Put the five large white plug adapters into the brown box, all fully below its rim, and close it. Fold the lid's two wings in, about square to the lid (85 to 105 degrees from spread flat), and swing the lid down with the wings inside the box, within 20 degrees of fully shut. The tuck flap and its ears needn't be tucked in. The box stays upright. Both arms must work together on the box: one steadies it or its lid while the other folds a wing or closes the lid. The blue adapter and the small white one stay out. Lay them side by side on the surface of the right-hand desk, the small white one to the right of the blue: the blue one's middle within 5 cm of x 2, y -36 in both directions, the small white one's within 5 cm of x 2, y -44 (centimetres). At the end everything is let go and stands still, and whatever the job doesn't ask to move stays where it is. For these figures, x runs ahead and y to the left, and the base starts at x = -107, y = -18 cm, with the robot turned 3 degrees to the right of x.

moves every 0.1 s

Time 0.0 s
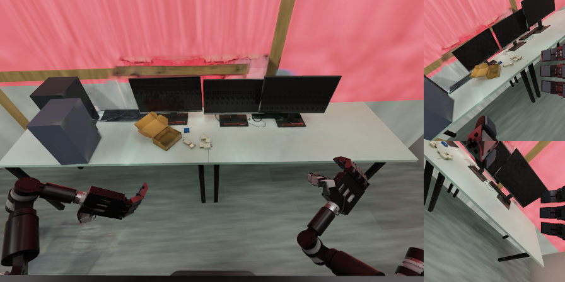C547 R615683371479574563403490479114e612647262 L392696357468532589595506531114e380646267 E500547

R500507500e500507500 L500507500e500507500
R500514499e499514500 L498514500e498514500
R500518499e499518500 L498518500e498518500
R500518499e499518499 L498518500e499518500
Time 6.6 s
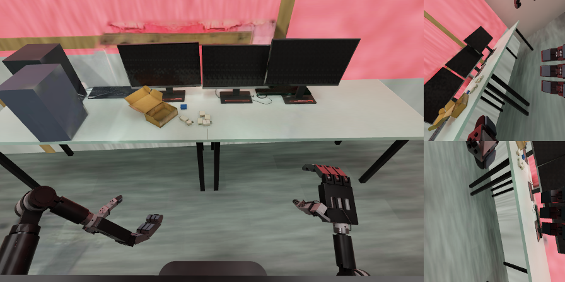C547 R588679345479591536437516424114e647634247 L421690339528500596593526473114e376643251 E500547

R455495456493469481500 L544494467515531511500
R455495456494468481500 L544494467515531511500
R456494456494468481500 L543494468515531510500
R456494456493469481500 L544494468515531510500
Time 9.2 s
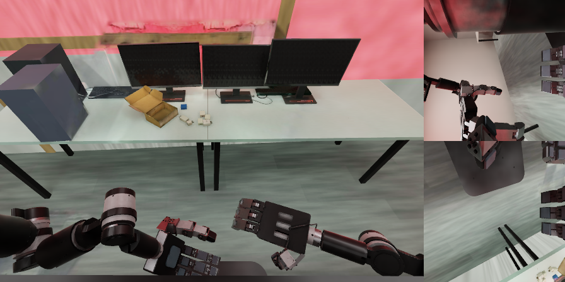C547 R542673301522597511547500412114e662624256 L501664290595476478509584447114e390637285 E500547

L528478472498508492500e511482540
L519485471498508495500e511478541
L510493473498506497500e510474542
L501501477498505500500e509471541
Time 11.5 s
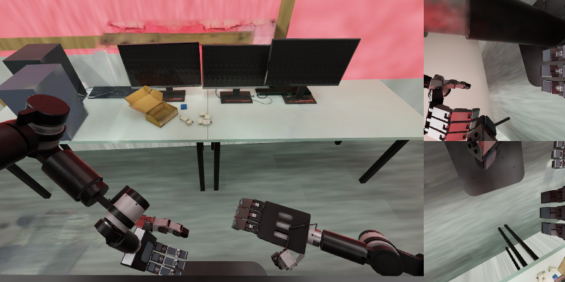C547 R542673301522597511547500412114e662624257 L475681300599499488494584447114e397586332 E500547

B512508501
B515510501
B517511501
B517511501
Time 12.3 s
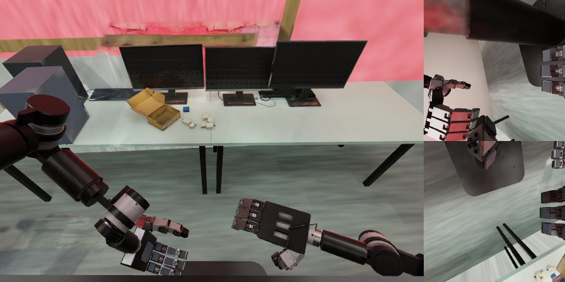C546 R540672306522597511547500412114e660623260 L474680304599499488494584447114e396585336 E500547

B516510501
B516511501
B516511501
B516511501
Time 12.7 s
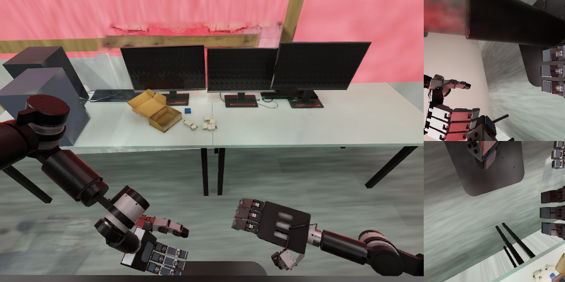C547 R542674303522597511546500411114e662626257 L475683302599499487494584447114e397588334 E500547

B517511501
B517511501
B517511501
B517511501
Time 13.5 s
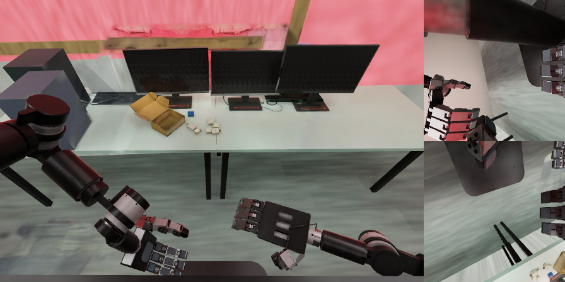C547 R543675304522597512549500413114e664626261 L476683301599499489495584446114e398588332 E500547

B516511501
B517511501
B517511501
B517511501
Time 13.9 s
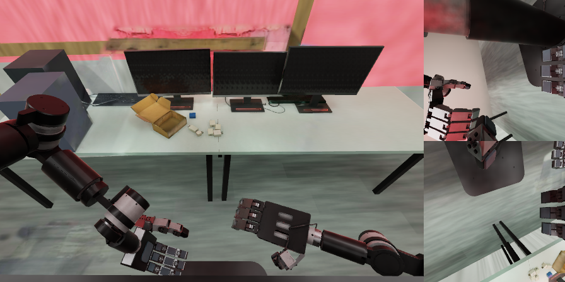C546 R538669303522597511548500412114e658620259 L471678301599499488494584447114e393583332 E500547

B517511501
B517511501
B516510501
B516510501
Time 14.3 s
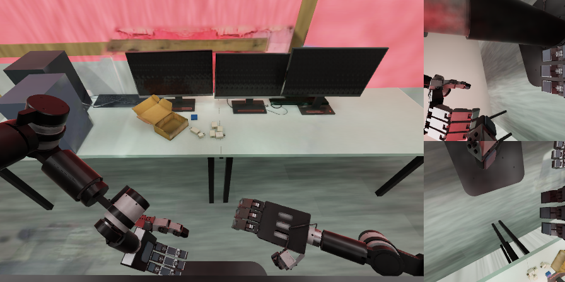C547 R542674305522597511548500412114e663625261 L476682304599499488494584447114e397587335 E500547

B516510501
B517511501
B517511501
B517511501
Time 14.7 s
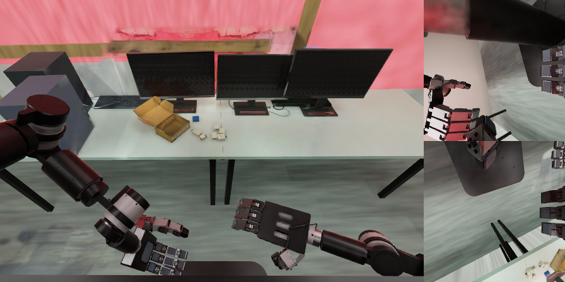C547 R542673301522597511547500412114e662624256 L475681300599499488494584447114e397586332 E500547

B517511501
B516511501
B516511501
B516511501
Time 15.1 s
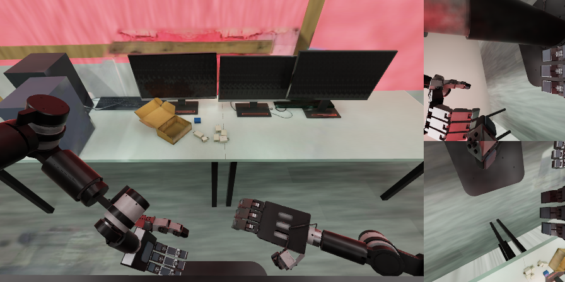C547 R538671301522597511548500412114e659622258 L471679299599499489495584447114e393584330 E500547

B517510501
B517510501
B517510501
B517511501
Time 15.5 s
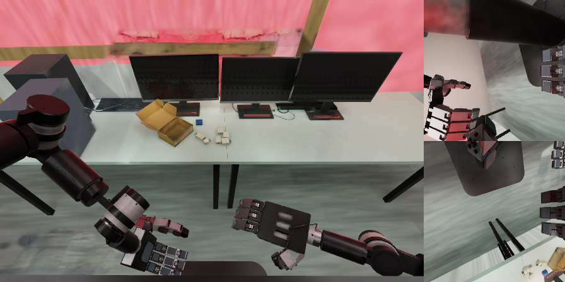C547 R542674302522597511548500412114e662625258 L475682301599499489494584447114e396588332 E500547

B516511501
B516511501
B516511501
B517511501
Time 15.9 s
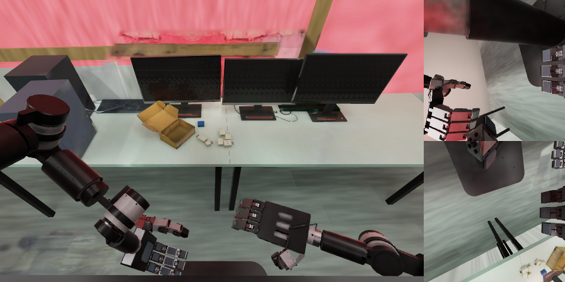C547 R541673304522597511548500412114e662625260 L475682303599499488494584447114e396587334 E500547

B517511501
B517511501
B517510501
B517510501
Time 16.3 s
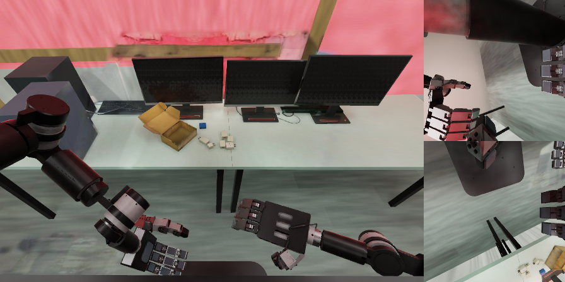C546 R541673305522597511547500412114e661624259 L474681303599499488494584447114e396586335 E500547

B516510501
B516511501
B516511501
B517511501
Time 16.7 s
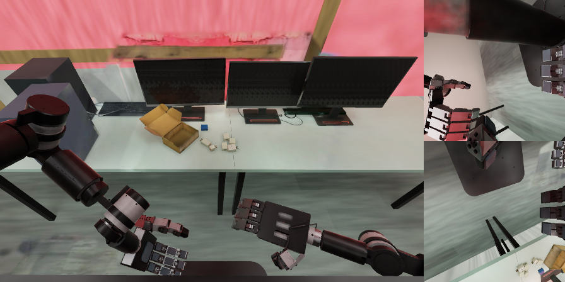C546 R542673305522597511547500412114e663624260 L476681303599499488494584447114e397586335 E500547

B517511501
B517511501
B517511501
B516510501
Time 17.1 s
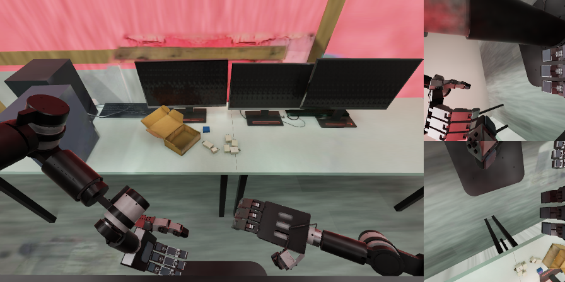C546 R543669303522597511547500412114e663620257 L476677301599499488494584447114e398582333 E500547

B516510501
B516510501
B517511501
B517511501
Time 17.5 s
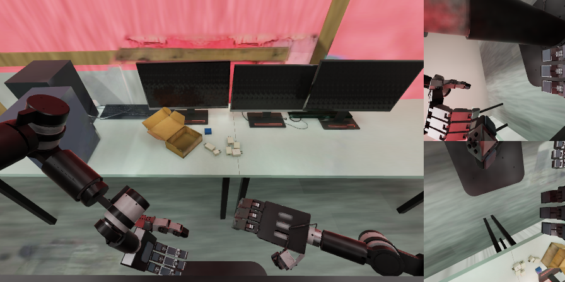C547 R543676303522597511548500412114e663627259 L476685301599499488494584447114e398590333 E500547

B517511501
B517511501
B516511501
B516511501
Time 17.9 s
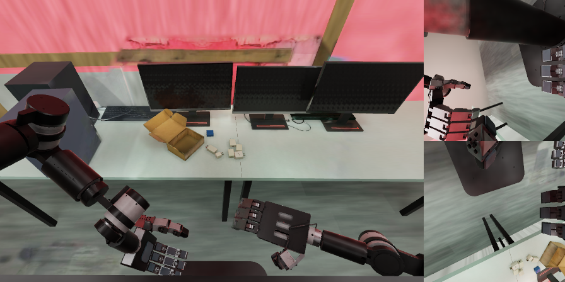C547 R541675307522597511546500411114e661626261 L474683307599499487494584447114e397588339 E500547

B516511501
B517510501
B517510501
B517510501
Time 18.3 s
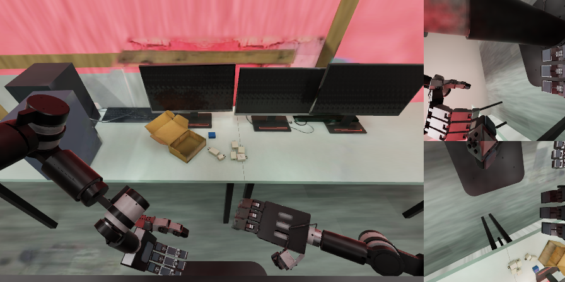C546 R542672305522597511547500412114e662623260 L475680303599499488494584447114e397585334 E500547

B517511501
B516511501
B516511501
B516511501
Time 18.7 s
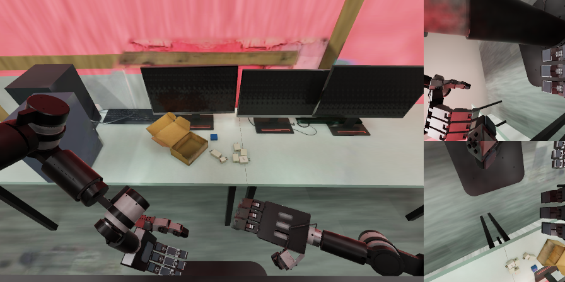C546 R545672305522597511548500412114e665623260 L478681303599499488494584447114e400586335 E500547

B517511501
B517511501
B517511501
B517510501
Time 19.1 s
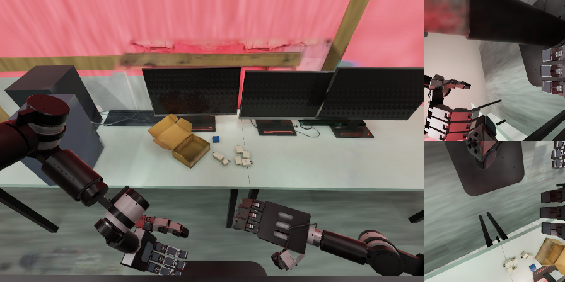C547 R544672304522597511547500412114e664623259 L477680302599499488494584447114e399585334 E500547

B517510501
B516510501
B516511501
B516511501
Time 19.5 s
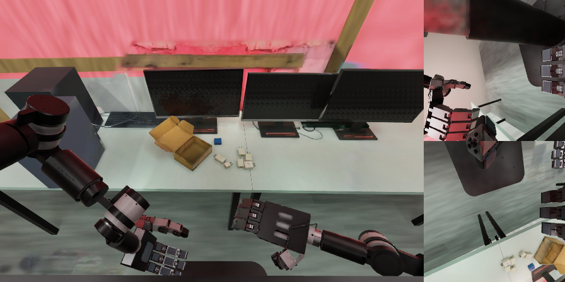C547 R541671303522597511547500412114e661623258 L474680302599499488494584447114e396585334 E500547

B517511501
B517511501
B517511501
B517511501
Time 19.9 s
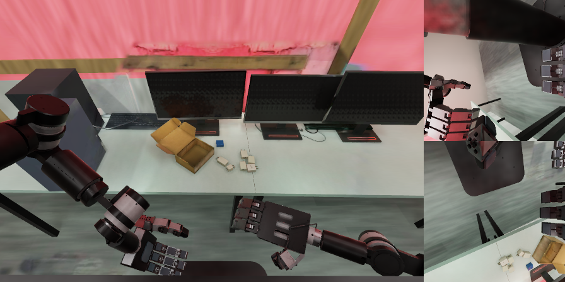C547 R539671300522597511546500411114e658622254 L472679299599499487494584447114e394585332 E500547

B516510501
B516510501
B516510501
B517511501
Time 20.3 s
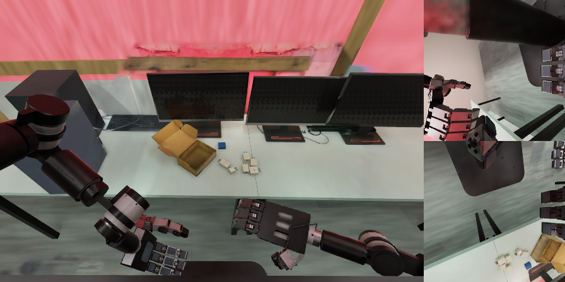C546 R540672305522597511546500411114e660623258 L474680304599499487493584447114e396585337 E500547

B517511501
B517511501
B517511501
B517511501
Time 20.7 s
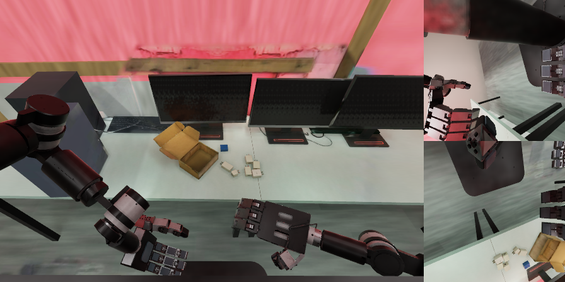C546 R538675300522597511547500412114e658626255 L471683299599499488494584447114e394588331 E500547

B516511501
B516511501
B516510501
B517510501
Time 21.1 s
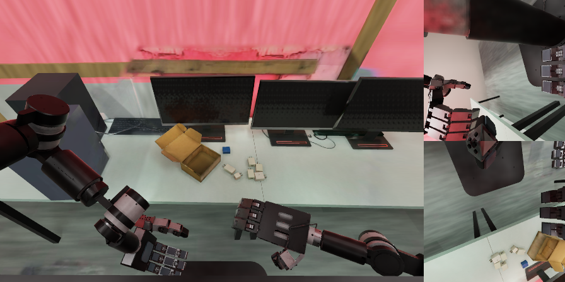C547 R541676305522597511547500412114e661627260 L474684304599499488494584447114e396589336 E500547

B517510501
B517511501
B517511501
B516511501
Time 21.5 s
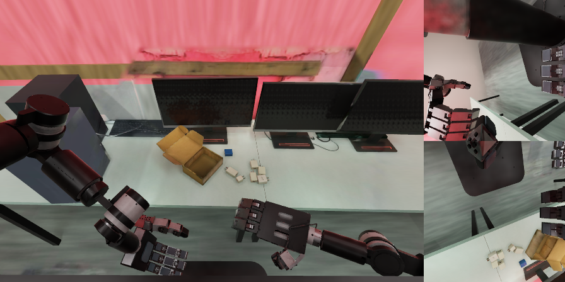C546 R543674303522597511547500412114e663625258 L476682302599499488494584447114e398587333 E500547

B516511501
B516511501
B517511501
B517511501
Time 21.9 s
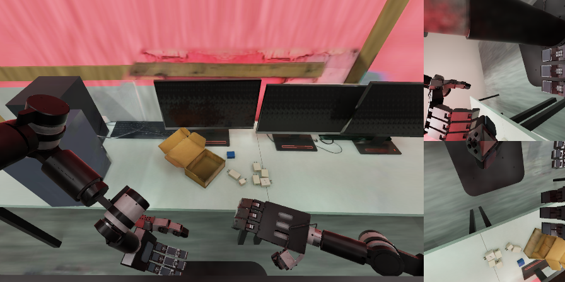C546 R541672302522597511546500411114e661623255 L474680301599499487493584447114e396585333 E500547

B517510501
B517510501
B517510501
B516511501
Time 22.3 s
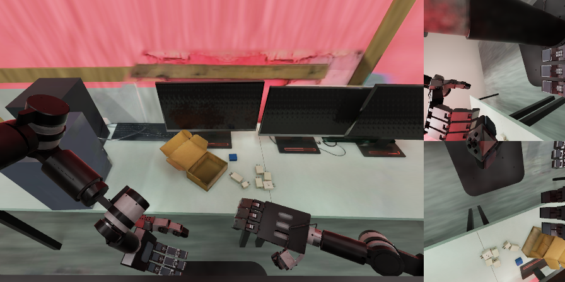C547 R542671302522597511547500412114e662622257 L475679301599499488494584447114e397584332 E500547

B516511501
B516511501
B517511501
B517511501
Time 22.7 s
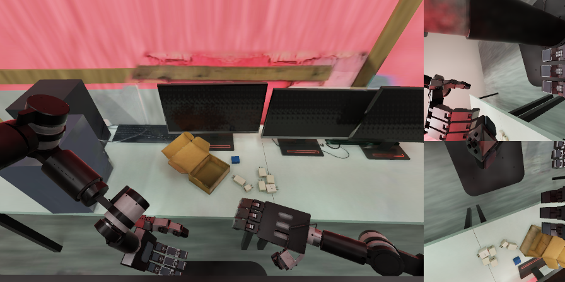C547 R542675302522597511547500412114e661626256 L475683300599499487494584447114e397588332 E500547

B517511501
B517511501
B516510501
B516510501
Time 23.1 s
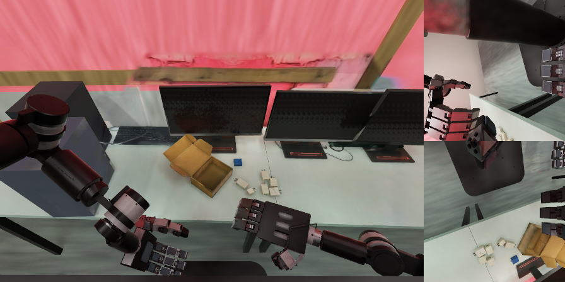C547 R547674303522597511548500412114e668625258 L481682301599499488494584447114e402588332 E500547

B516510501
B517511501
B517511501
B517511502
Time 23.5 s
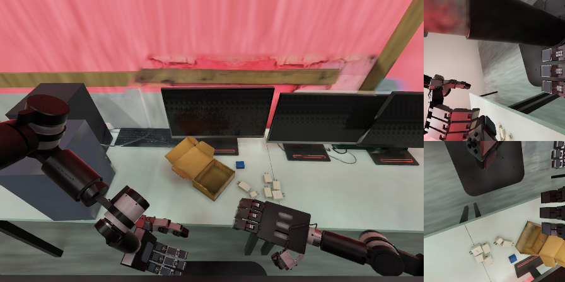C546 R543673305522597511547500412114e663624260 L476681303599499488494584447114e398586335 E500547

B517511501
B517511501
B516511501
B516510501
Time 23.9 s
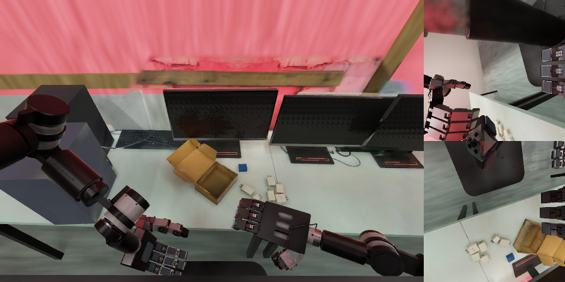C547 R541675303522597511547500411114e661626257 L474684302599499487494584447114e396589334 E500547

B516510501
B517510501
B517511501
B517511501
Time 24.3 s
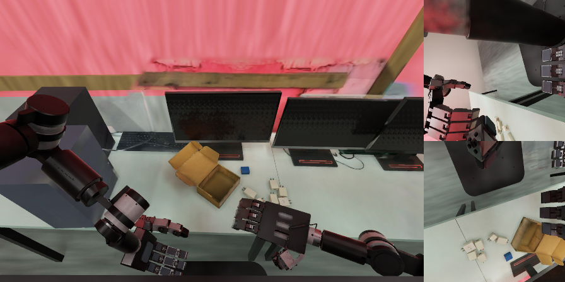C546 R541673302522597511547500412114e662625257 L475682300599499488494584447114e396587332 E500547

B517511501
B517511501
B516511501
B516511501
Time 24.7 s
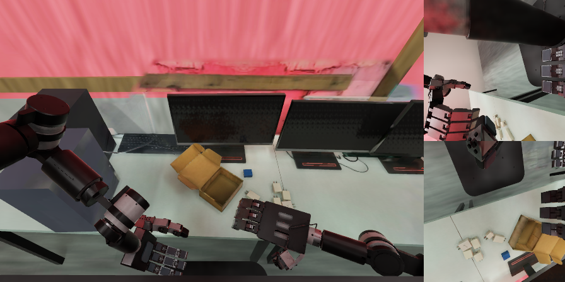C545 R543672306522597511547500412114e663623261 L476680304599499488494584447114e398585335 E500547

B516510501
B517510501
B517510501
B517511501
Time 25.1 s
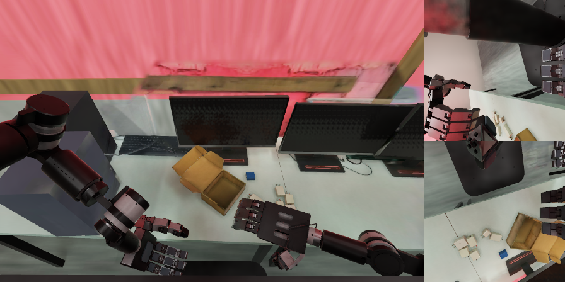C546 R539674303522597511548500412114e659625258 L472682301599499488494584447114e394587332 E500547

B517511501
B516511501
B516511501
B516511501
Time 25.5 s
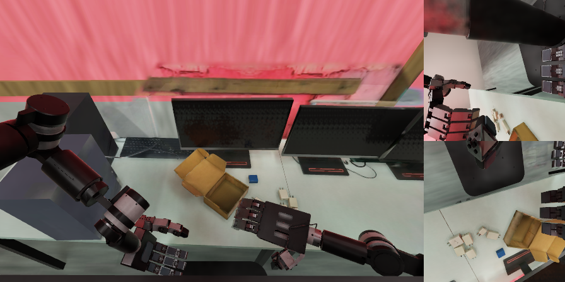C547 R541672304522597511548500412114e661623259 L474680302599499489494584447114e396586333 E500547

B517511501
B517510501
B517510501
B517509501
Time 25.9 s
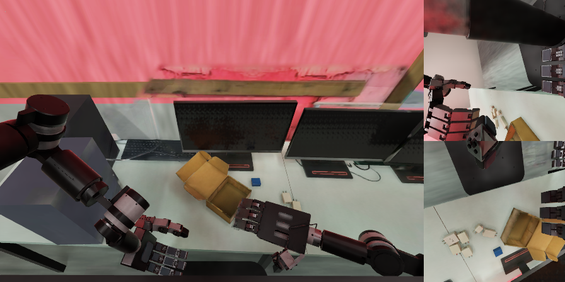C547 R540675305522597511547500412114e660626260 L473683304599499488494584447114e395588335 E500547

B517507501
B518504501
B518502501
B519501500
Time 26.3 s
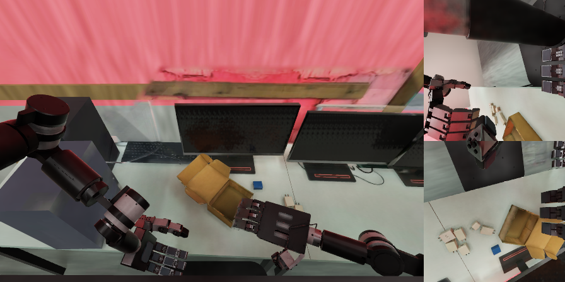C547 R542671305522597511547500412114e662622260 L475679304599499487494584447114e398584336 E500547

B519500500
B519500500
B519500500
B519500500
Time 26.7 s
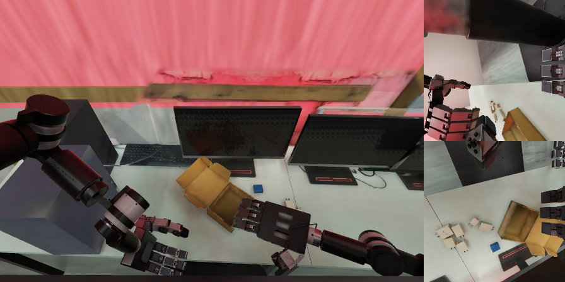C547 R541673305522597511547500411114e661624259 L474681304599499487494584447114e397586336 E500547

B519500500
B520500500
B520500500
B520500500
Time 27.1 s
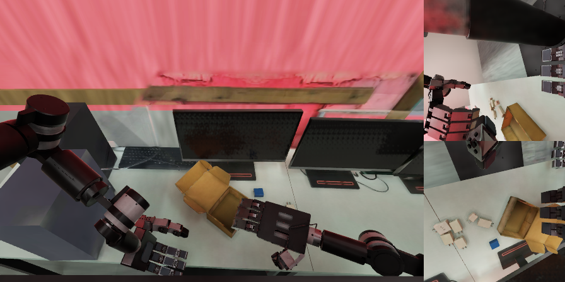C547 R547678300522597511546500411114e666629254 L480686299599499487494584447114e402591331 E500547

B519500500
B519500500
B519500500
B519500500
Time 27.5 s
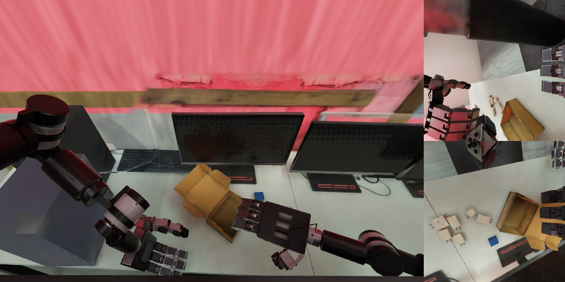C546 R544673304522597511548500412114e664624260 L477681302599499488494584447114e399586333 E500547

B514500500
B509500500
hold
hold
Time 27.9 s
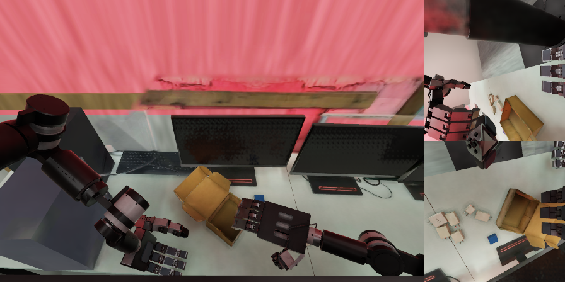C547 R542675302522597511547500412114e662626257 L476683300599499488494584447114e397588331 E500547

hold
hold
R499503506500503500500
R498505512500507500500
R496511524499516499488
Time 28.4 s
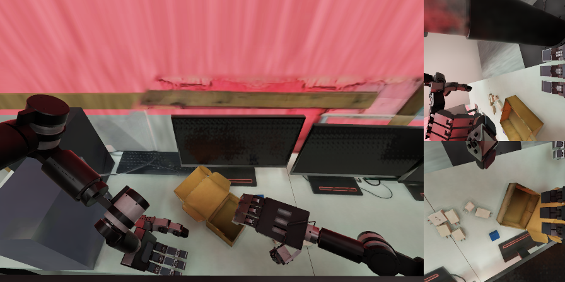C547 R542676307523597511540501408107e656629250 L476683300599499488494584447114e397588331 E500547

R494517535499523499488
R493522540498527500493
R492521544499529500488
R492522545499530500493
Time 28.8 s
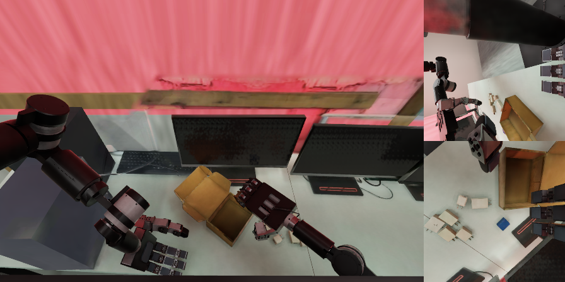C547 R540685325527596500501499400086e622639228 L476683300599499488494584447114e397588331 E500547

R490521545499530500489
R489520546499530500492
R489518547500530500490
R490517544500528500494
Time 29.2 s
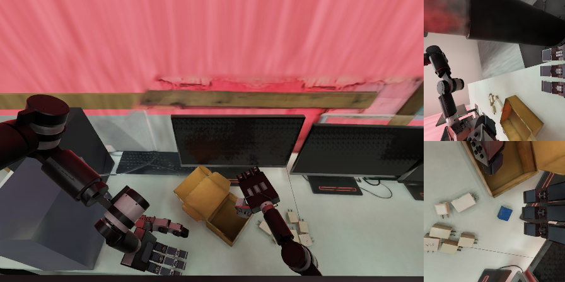C547 R537694345526596488458499409065e585638229 L476683300599499488494584447114e397588331 E500547

R490515542500526500490
R492510530500518500500
R494504519501510500500
R498503509500505500500
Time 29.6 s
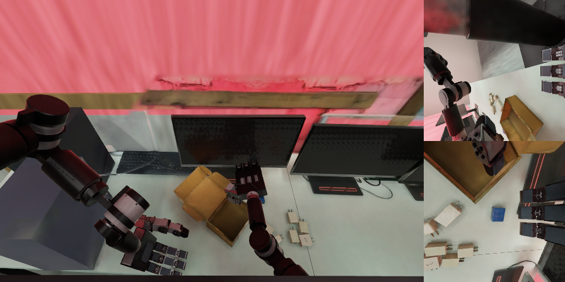C547 R534698356523596482439500421060e569635241 L476683300599499488494584447114e397588331 E500547

R500501503
Re503503501
hold
hold
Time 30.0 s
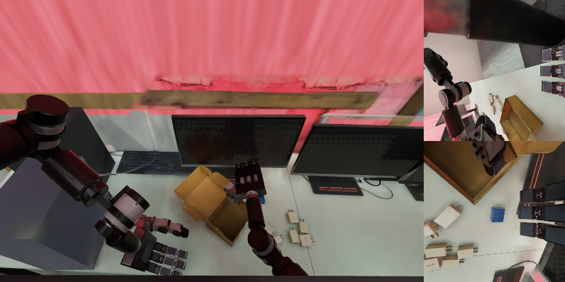C547 R534698356522596482438500422061e568635242 L476683300599499488494584447114e397588331 E500547

hold
hold
hold
hold
